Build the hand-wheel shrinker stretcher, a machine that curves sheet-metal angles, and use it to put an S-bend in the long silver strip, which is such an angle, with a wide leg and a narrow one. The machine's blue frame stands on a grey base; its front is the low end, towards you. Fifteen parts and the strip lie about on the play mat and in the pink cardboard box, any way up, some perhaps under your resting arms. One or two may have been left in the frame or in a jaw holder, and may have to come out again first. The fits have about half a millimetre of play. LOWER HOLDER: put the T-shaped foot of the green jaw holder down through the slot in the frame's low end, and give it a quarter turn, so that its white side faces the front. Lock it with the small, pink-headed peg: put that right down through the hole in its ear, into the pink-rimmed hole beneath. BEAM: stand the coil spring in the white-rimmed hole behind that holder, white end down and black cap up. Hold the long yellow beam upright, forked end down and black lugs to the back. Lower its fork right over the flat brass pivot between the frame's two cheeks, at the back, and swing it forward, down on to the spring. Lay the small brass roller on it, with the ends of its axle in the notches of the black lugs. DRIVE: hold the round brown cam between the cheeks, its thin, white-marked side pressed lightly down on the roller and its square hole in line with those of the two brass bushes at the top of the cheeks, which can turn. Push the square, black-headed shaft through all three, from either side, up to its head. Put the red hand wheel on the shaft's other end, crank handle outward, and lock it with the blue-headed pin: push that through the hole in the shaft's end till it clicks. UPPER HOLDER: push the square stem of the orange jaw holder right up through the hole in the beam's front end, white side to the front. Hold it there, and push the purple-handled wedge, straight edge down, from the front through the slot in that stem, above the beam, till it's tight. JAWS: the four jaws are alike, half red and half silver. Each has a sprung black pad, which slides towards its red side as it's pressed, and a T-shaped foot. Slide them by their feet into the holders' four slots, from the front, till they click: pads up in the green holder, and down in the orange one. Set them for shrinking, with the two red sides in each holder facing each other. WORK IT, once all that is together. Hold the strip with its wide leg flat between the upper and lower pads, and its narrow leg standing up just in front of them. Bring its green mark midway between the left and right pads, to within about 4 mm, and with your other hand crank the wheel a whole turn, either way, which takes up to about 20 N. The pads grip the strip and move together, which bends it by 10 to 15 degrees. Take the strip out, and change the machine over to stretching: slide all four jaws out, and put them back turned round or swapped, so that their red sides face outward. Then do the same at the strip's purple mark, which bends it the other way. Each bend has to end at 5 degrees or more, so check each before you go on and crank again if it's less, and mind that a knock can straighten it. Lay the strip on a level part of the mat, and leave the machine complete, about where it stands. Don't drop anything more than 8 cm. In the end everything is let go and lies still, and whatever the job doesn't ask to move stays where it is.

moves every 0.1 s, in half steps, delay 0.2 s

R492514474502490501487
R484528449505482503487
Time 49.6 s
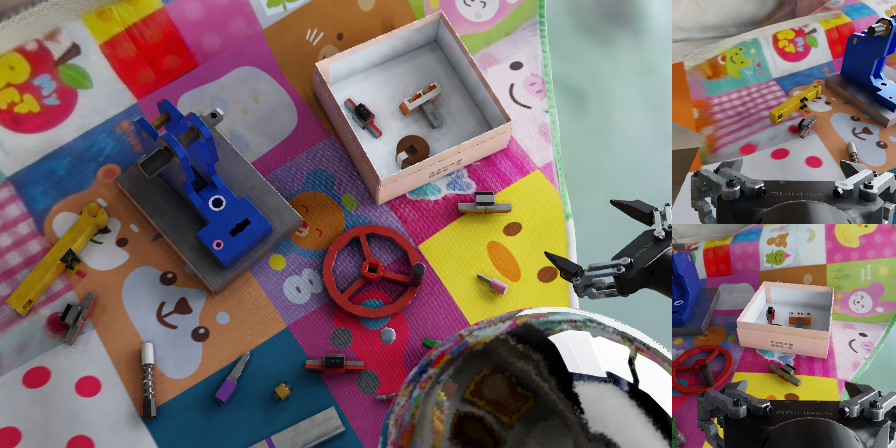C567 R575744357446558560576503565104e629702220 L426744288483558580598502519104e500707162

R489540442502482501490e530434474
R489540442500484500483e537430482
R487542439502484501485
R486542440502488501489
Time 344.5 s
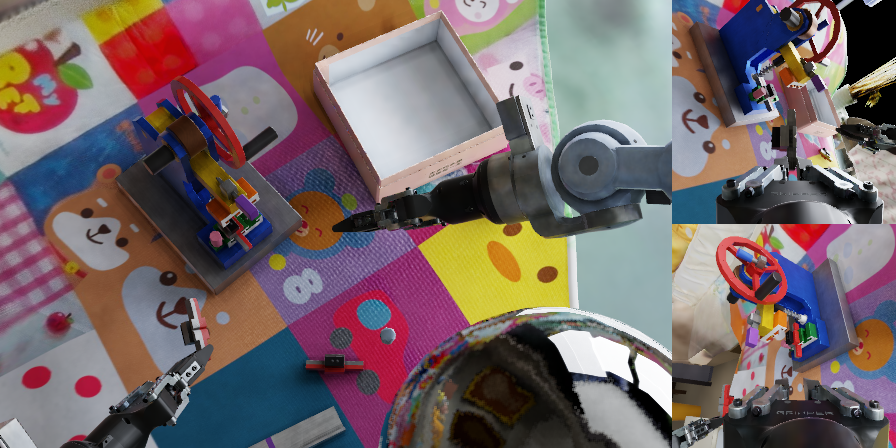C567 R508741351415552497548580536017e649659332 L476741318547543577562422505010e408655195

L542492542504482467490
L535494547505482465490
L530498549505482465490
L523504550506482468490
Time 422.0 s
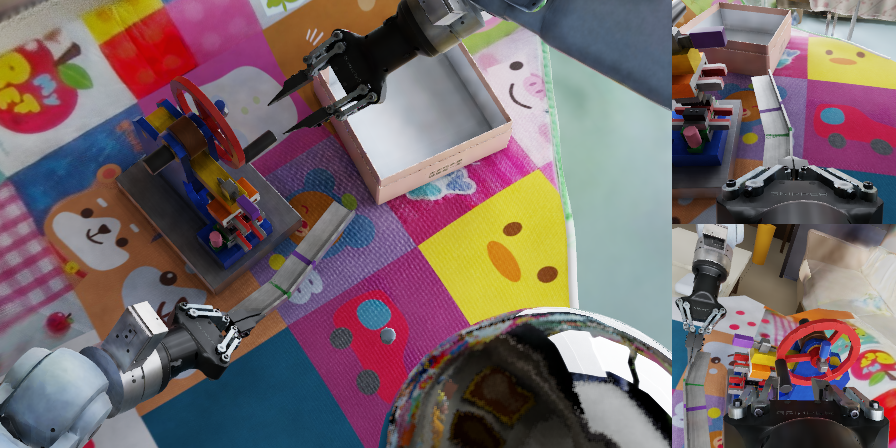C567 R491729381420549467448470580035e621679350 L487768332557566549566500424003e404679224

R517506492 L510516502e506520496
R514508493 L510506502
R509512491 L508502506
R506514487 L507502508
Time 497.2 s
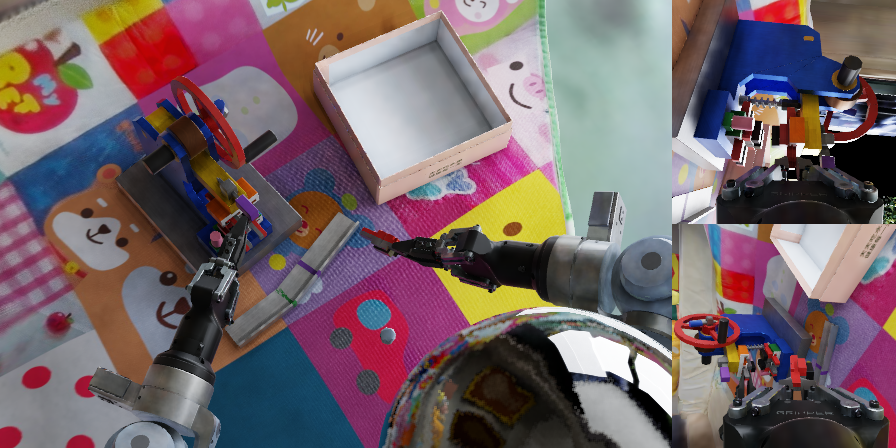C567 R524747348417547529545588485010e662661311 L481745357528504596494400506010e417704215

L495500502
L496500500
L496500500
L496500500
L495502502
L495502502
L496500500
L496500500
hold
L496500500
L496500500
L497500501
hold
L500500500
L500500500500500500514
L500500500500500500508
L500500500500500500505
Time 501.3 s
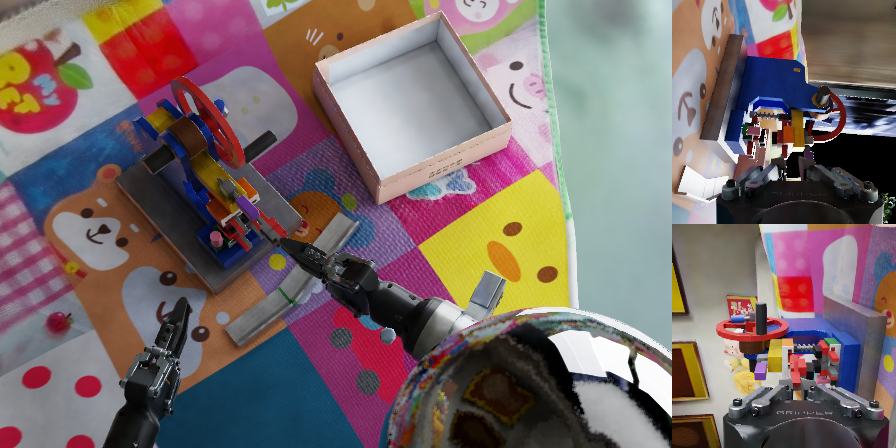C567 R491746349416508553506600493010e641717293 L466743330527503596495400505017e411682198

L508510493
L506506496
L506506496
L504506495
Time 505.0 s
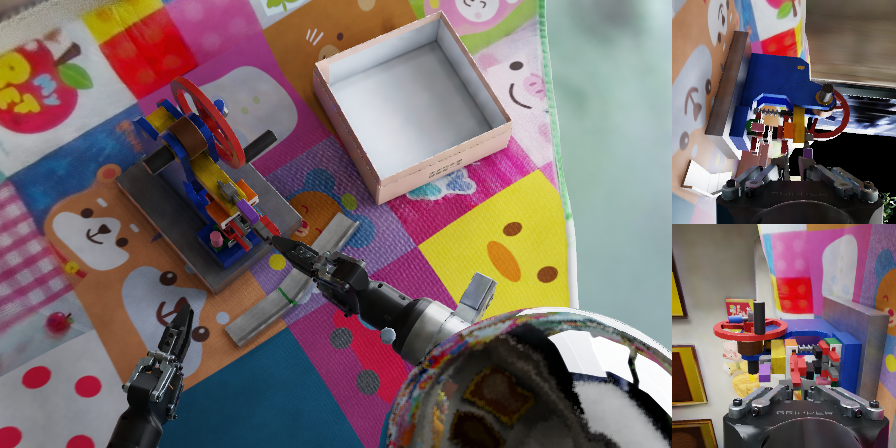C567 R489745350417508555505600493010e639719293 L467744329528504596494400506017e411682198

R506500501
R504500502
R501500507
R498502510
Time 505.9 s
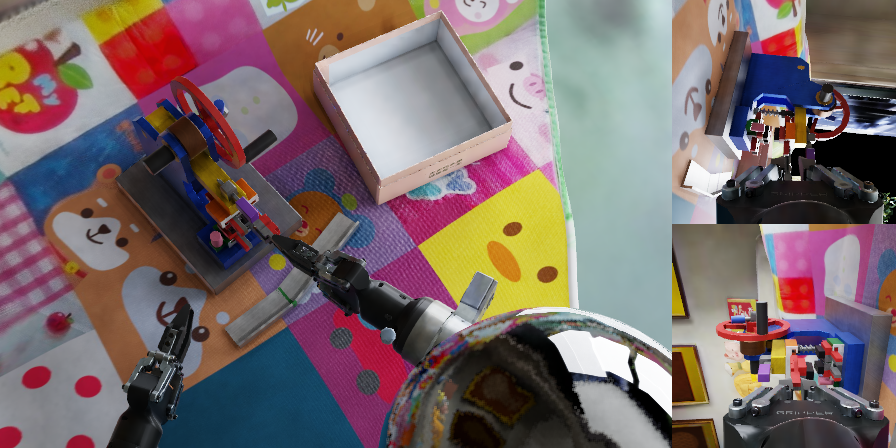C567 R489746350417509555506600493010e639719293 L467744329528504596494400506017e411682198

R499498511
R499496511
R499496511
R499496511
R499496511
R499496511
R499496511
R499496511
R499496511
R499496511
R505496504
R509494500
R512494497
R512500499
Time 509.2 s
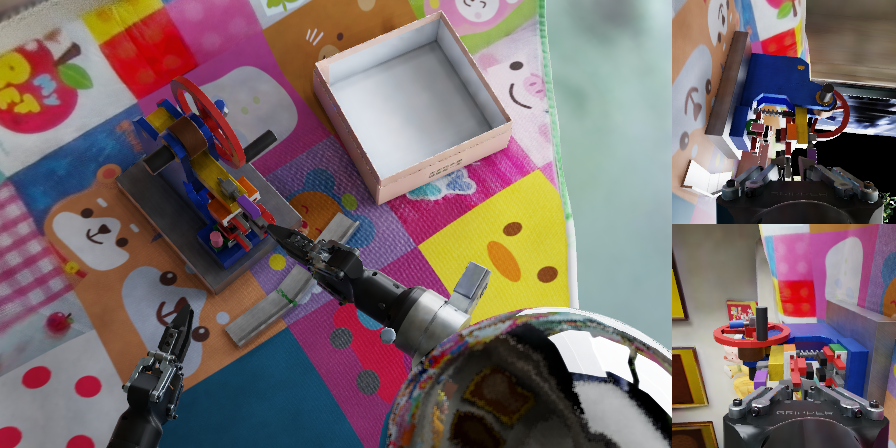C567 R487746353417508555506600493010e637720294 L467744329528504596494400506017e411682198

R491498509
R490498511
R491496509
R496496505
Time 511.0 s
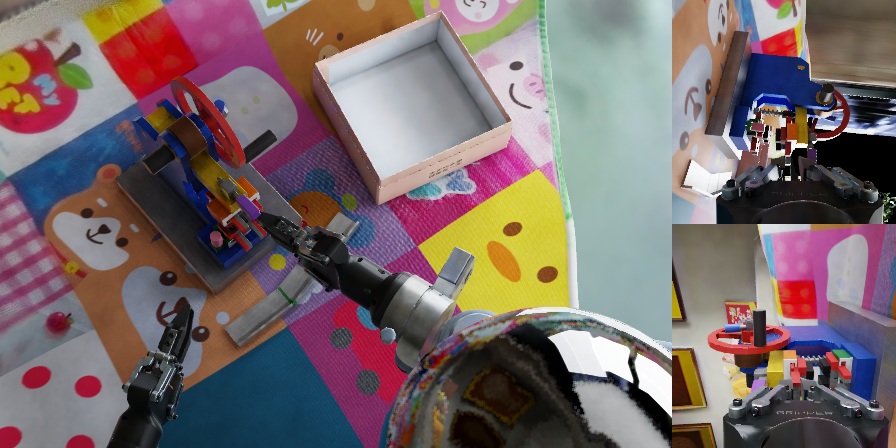C567 R483746358417509555506600493010e633723296 L467744329528504596494400506017e411682198

R493500510
R495498511
R497498507
R500498504
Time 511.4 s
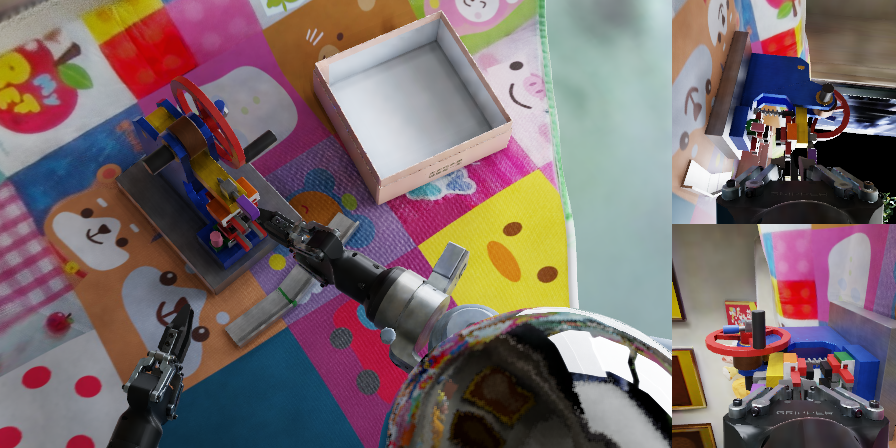C567 R482746359417509555506600493010e631724297 L467744329528504596494400506017e411682198

R500498504
R500498504
R500498504
R500498504
R500498504
R500498504
R500498504
R500498504
R500498504
R500498504
R500498504
R499498502 L506504501500508513500
R500500500 L511508501503516526500
R500500500500500500514 L507508503505518533500
R500500500500500500507 L505512504504516535500
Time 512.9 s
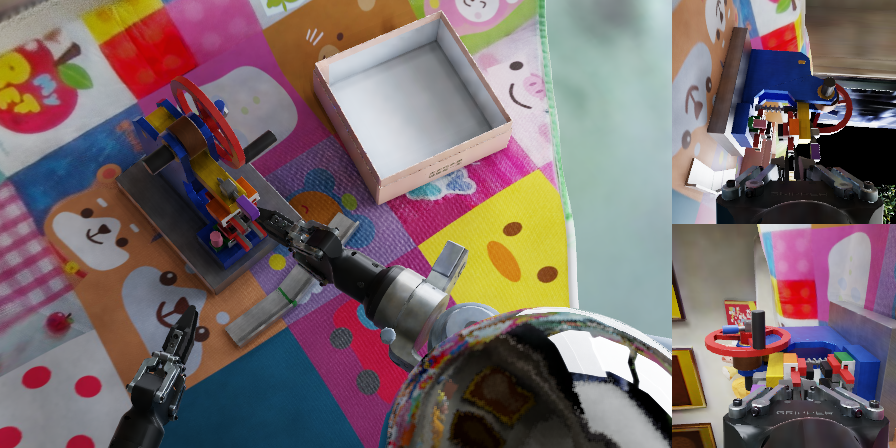C567 R482746359417509555506600493010e631724297 L469745329533506594503400505017e411682198

R501500498500500500505 L506510505504516535500
R502504496 L506512505505518533500
R509504491 L509512504505518533500
R518504486 L509514504502518534500
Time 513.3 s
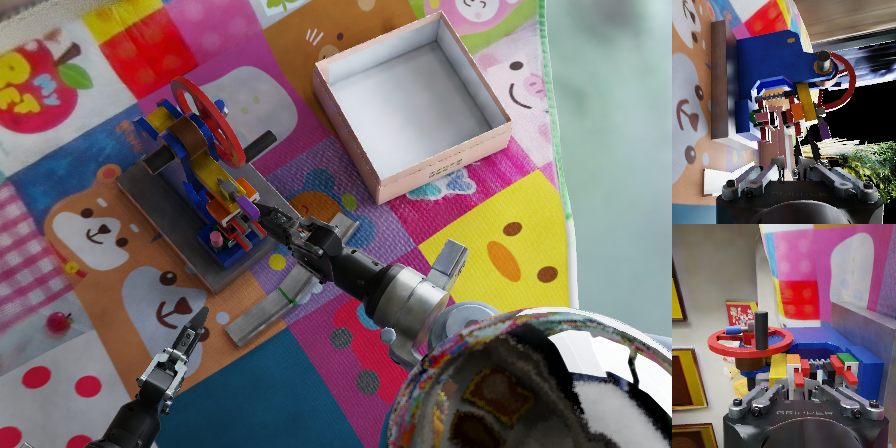C567 R481746360417508555505600493017e632723297 L472747329543513589527404500017e410680200

R539502472 L513514506503518532505
R555500462 L515510507505518533505
R536502470 L517514506505518533500
R511506485 L521512507505518531500
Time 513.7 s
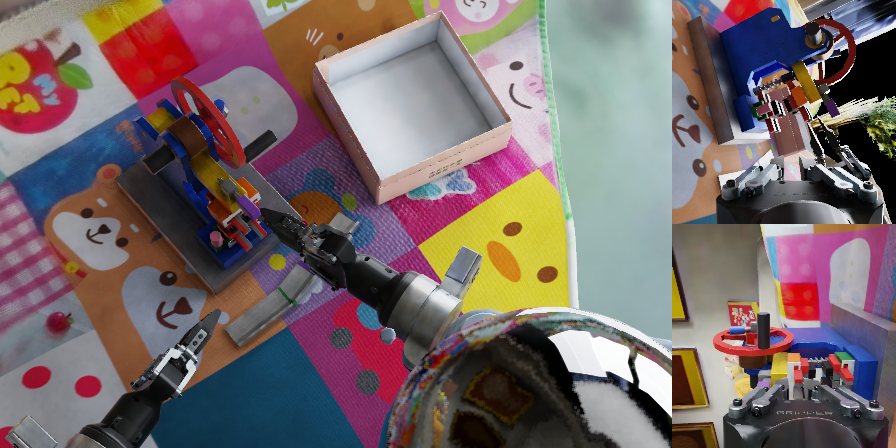C567 R488744355417508555505600494017e636721295 L475751330550523583550414494020e409679201

R502508496 L521512507505518531500
R504510497 L523512508505518533500
R504510497 L523514508505518533500e504516506
R504510497 L524512509505518531500e504520506
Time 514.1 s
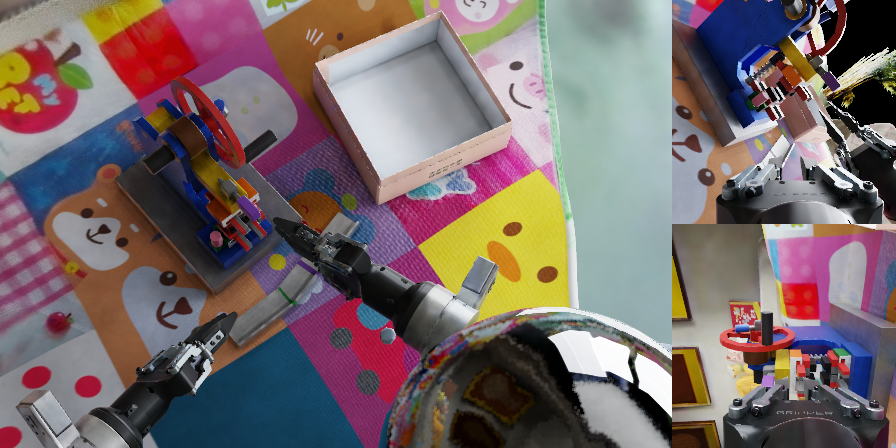C567 R489744354417508555505600494017e639719294 L479755330554534577568428484021e409680203

R503510495 L520512509504518530500
R503510495 L520512509504518530500
R502508496 L521510512507518532500
R502508496 L524512509505518531500
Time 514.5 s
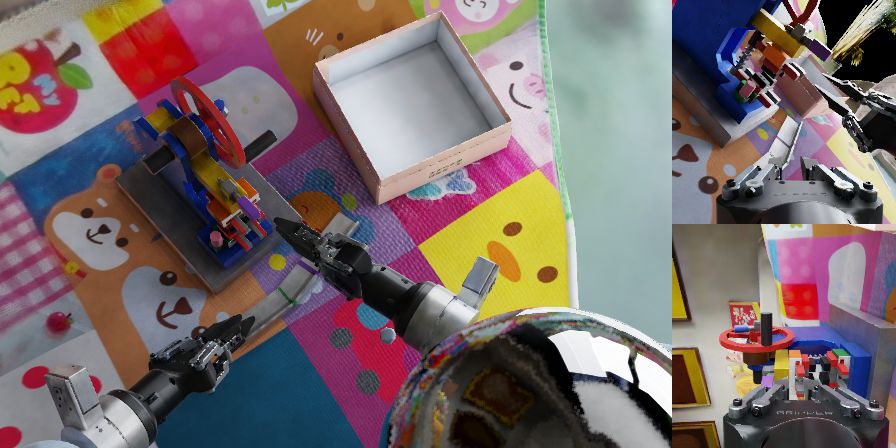C567 R490744354417508555505600494017e639719294 L483759331555545570580446473021e409683205

R502508496 L523512508504518530500
R501508498 L520510509505520531500
R500504500 L520512509505520533500
L520512509505518533500
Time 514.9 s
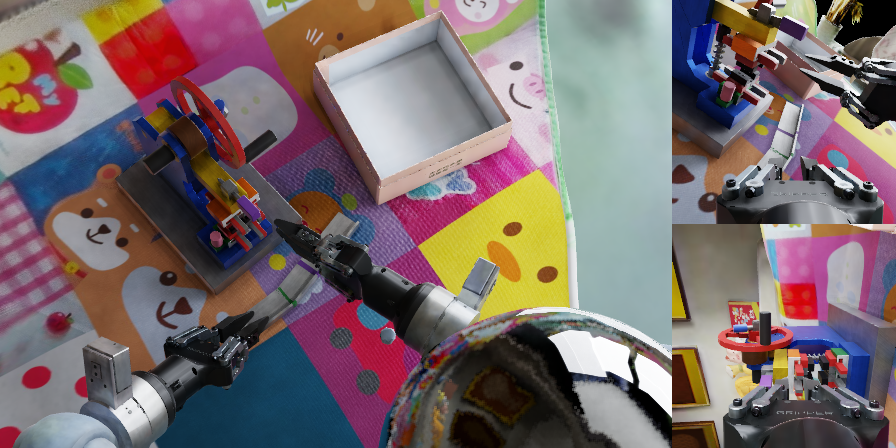C567 R490744354417508555505600493017e639718294 L487763332552555565585464462021e409686209

L522508510505518531500
L518508508504518529500
L512502508503512517500
L507502508502506510500
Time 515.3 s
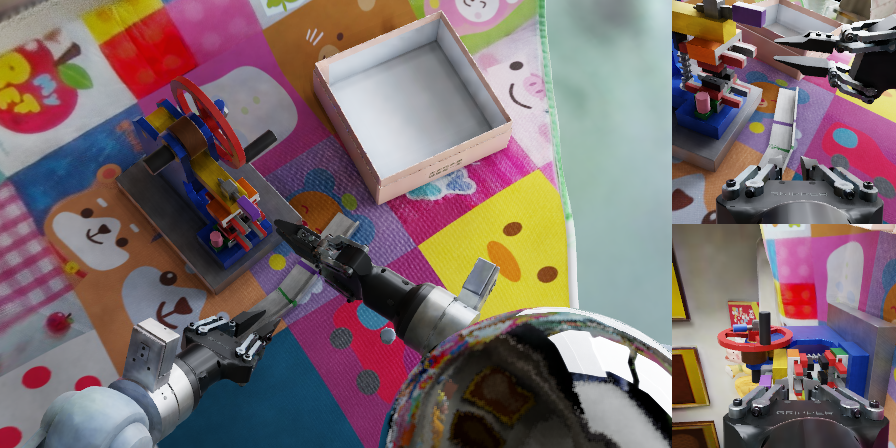C567 R490745354417508555505600493017e639718294 L490767333546566560585488448021e409690215

L506506507501506512500
L510506507501506512500
L509506509504506511500
L510508507502508510500
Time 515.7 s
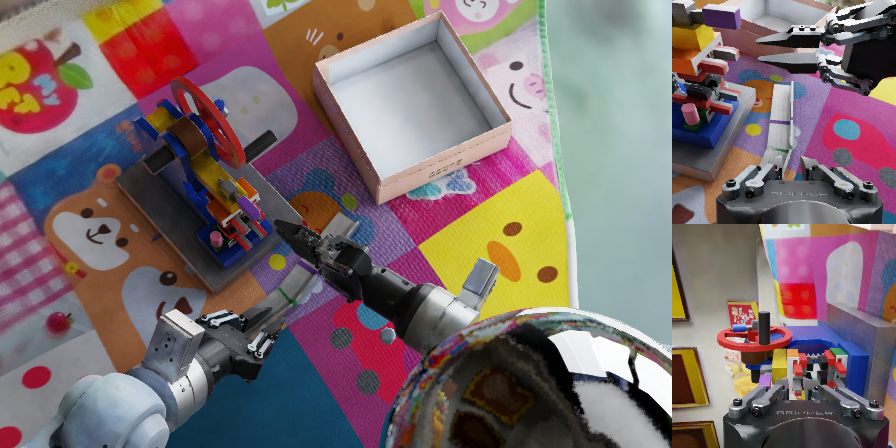C567 R490745354417508555505600493017e639718294 L491768334543569558583494445021e409692218

L506506505500506509500
L502502505
Le494492508
Le495490506
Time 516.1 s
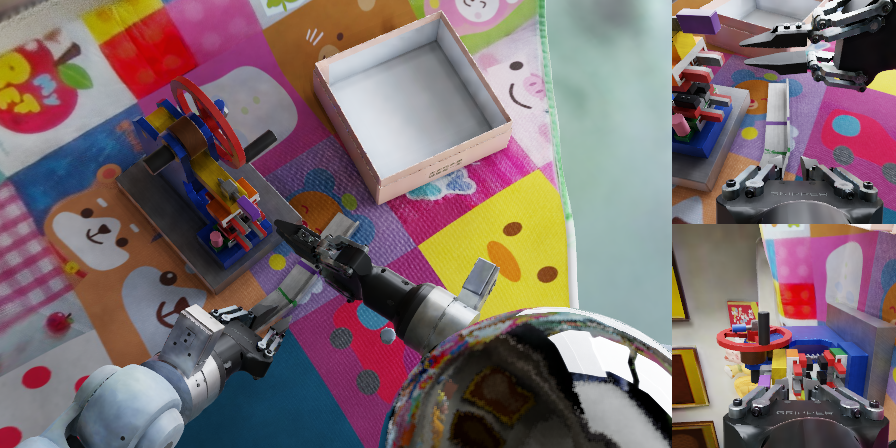C567 R490745354417508555506600493017e639718294 L493769335541571557581500442021e409693221

hold
hold
hold
L507504514500498500500
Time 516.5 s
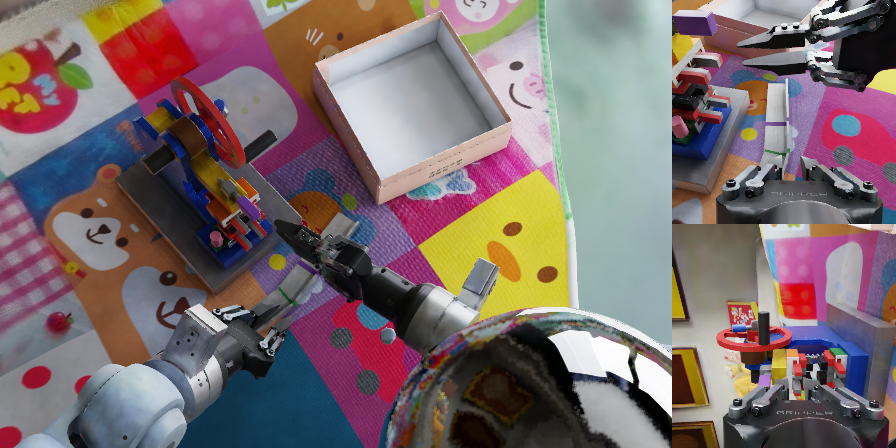C567 R490745354417508555506600493017e639718294 L493769335541571557581500441021e409694223

L516508527501496498500
L517506521
L510510516
L509514518e501504531
L513514519e499502535
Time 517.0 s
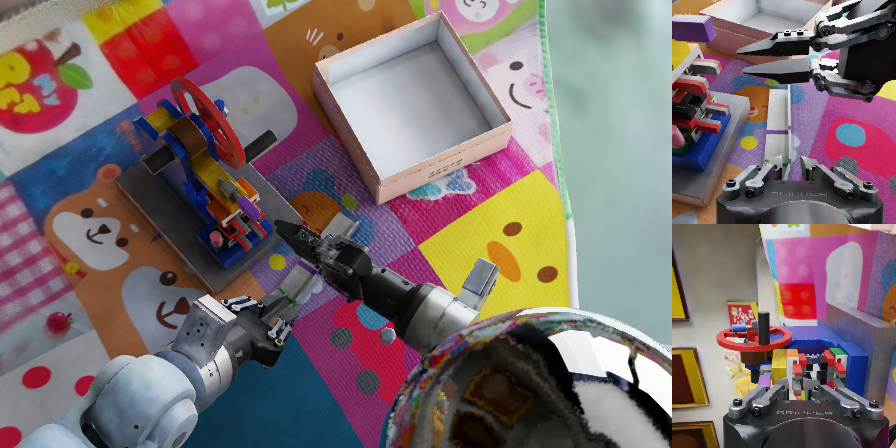C567 R490745354417508555506600493017e639718294 L495770339541570558582500443021e410696226

L507510514
L507508510
L506510507
L507510508
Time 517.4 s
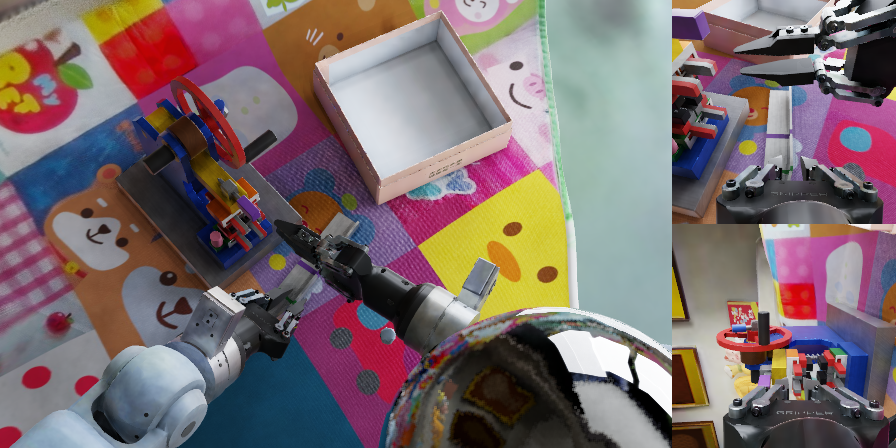C567 R490745354417508555506600493017e639718294 L497773342540571558582500443021e410697231

L506510507e496492522
L505508509e495490524
L503508508
L504506506
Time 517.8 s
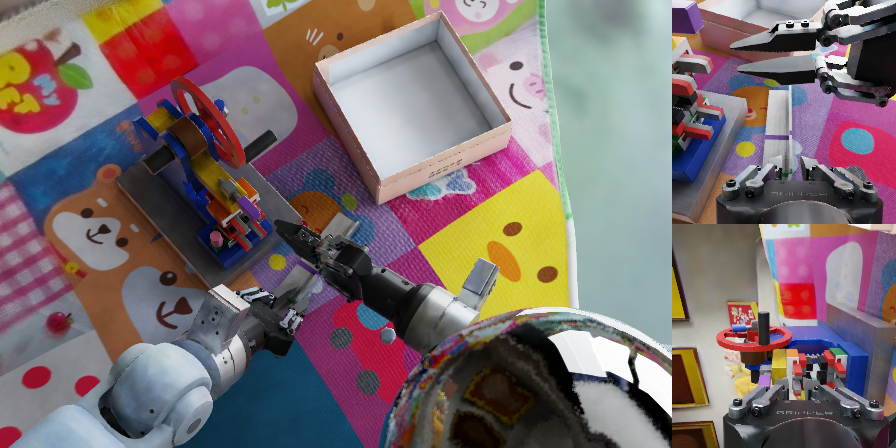C567 R490745354417508555506600493017e639718294 L498775343540571558582500443021e410697233

L503504504
L503502504
Le497494512
L502502501500500500479e498492510
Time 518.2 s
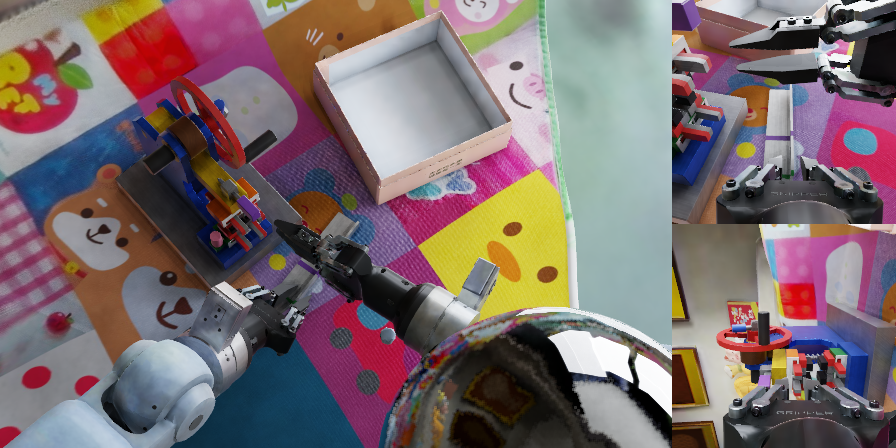C567 R490745354417508555506600493017e639718294 L498775344541571558582500443021e410696235

L500502500499500502479
L500500500499500502487
hold
hold
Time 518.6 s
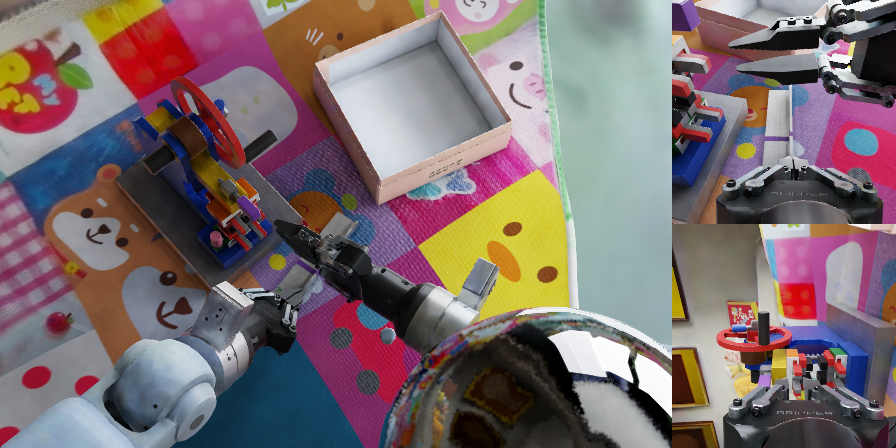C567 R490745354417508555506600493017e639718294 L498775344540571558582501443003e410696236

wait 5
R507480479502498501509
R514460460501494503509
R500448458501492503516
R483444470503492504511
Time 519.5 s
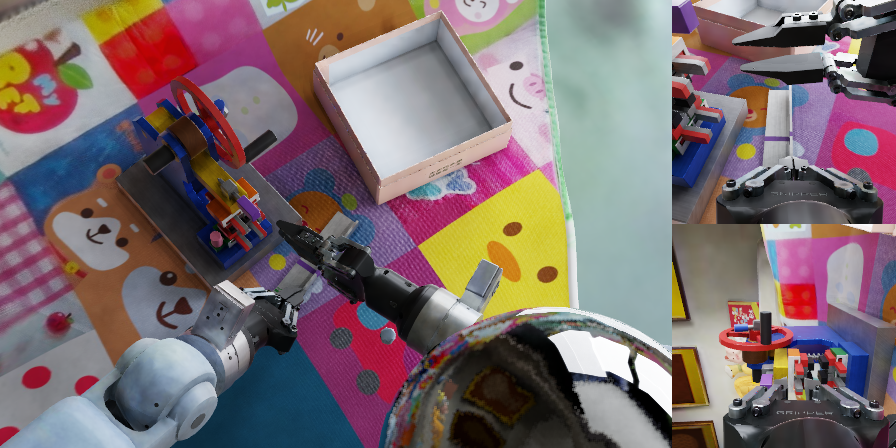C567 R491742351416508554506600494023e641717294 L498775344540571558582501443003e410696236

R483462483503494504507
R494484495
R499498497
hold
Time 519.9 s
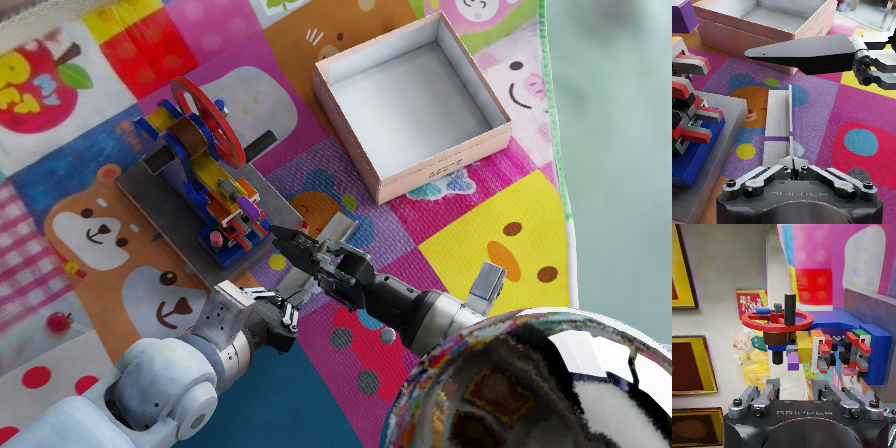C567 R489736347414506551504600495034e642716295 L498775344540571558582501443003e410696236

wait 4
R491498514500502500500
R482498529
R486500525
R487502523501502498500
R482504520
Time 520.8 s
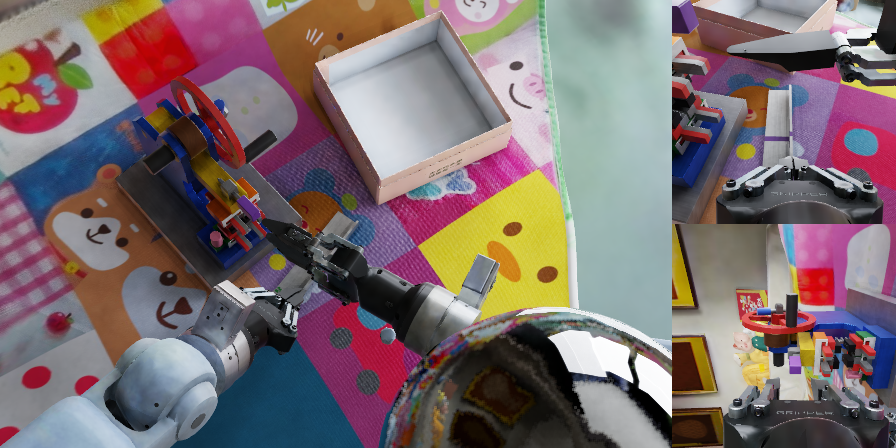C567 R487735350414506551504600495034e640717296 L498775344540571558582501443003e410696236

R480500519
R488502512
R489504508
R489504508
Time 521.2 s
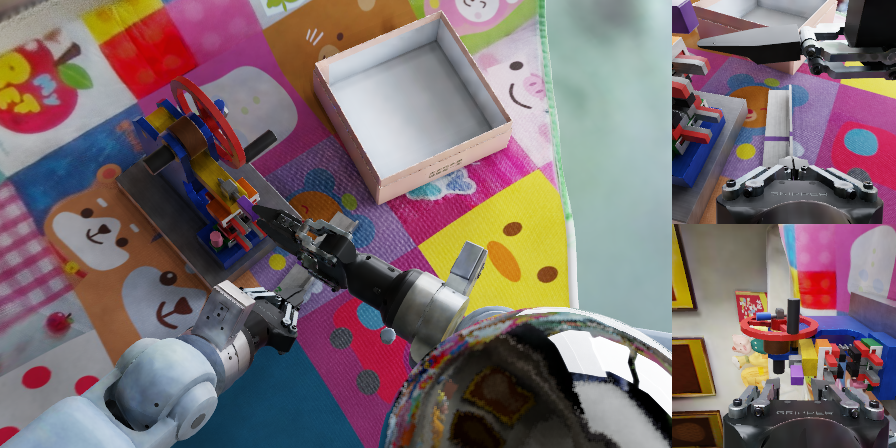C567 R484735353415507552505600495034e637719298 L498775344540571558582501443003e410696236

R488502508
R490502507
R490502507
R490504507
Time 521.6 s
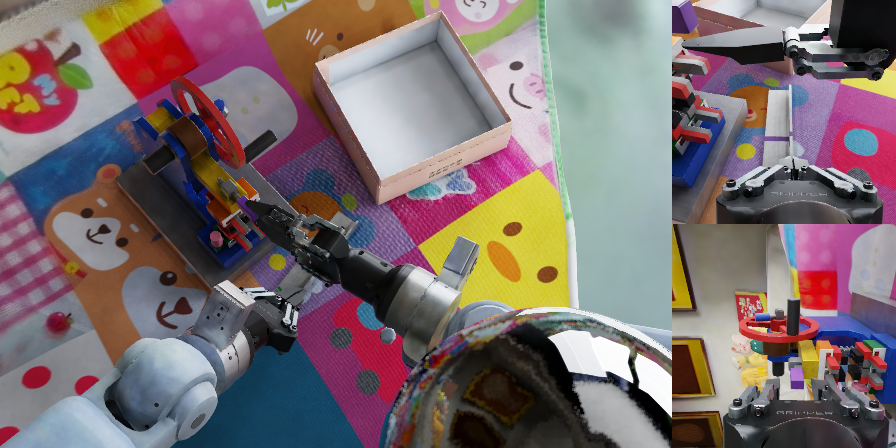C567 R482736355415507552505600495034e635720298 L498775344540571558582501443003e410696236

R491502505
R494502504
R496502503
hold
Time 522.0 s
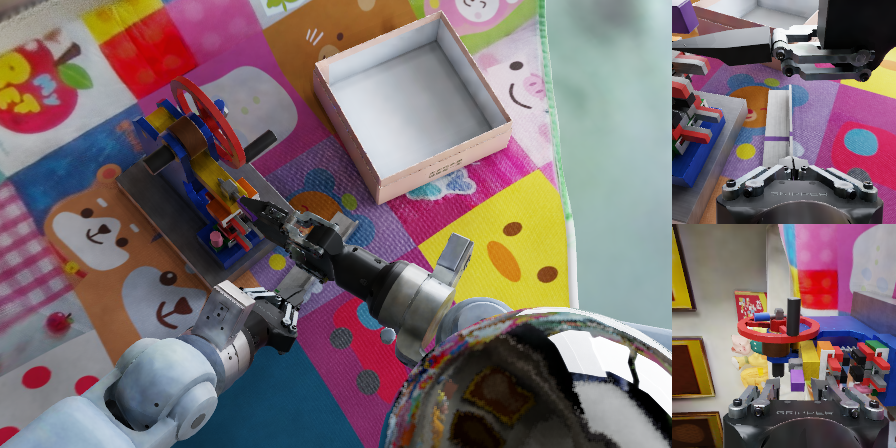C567 R481736356415507552505600495034e634721299 L498775344540571558582501443003e410696236

R498502499498502499466
R498500499498502499466
R500498500500500500477
R500498500500500500487
